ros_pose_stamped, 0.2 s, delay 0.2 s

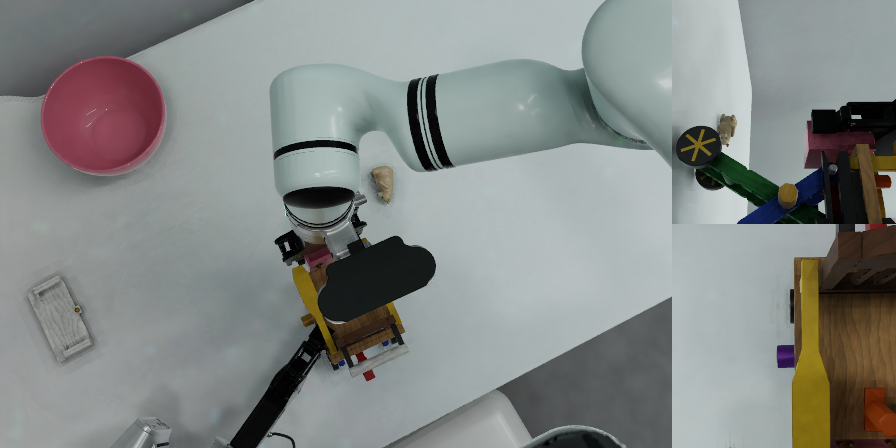R 335 -35 120, 1 0 -100, 6 100 0, 46. L 248 12 127, 45 -89 1, -1 0 100, 34. Camera 171 35 949, 21 -11 -97, -47 -88 0
right_pose: {position: {x: 0.3354, y: -0.0346, z: 0.1200}, orientation: {x: 0.029, y: 1.000, z: 0.000, w: 0.006}}
right_gripper: {position: 0.0457}
left_pose: {position: {x: 0.2477, y: 0.0125, z: 0.1269}, orientation: {x: 0.686, y: 0.163, z: 0.167, w: 0.689}}
left_gripper: {position: 0.0338}

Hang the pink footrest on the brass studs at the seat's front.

right_pose: {position: {x: 0.3288, y: -0.0344, z: 0.1198}, orientation: {x: 0.031, y: 0.999, z: -0.008, w: 0.014}}
right_gripper: {position: 0.0000}
left_pose: {position: {x: 0.2453, y: 0.0114, z: 0.1264}, orientation: {x: 0.687, y: 0.161, z: 0.166, w: 0.689}}
left_gripper: {position: 0.0000}
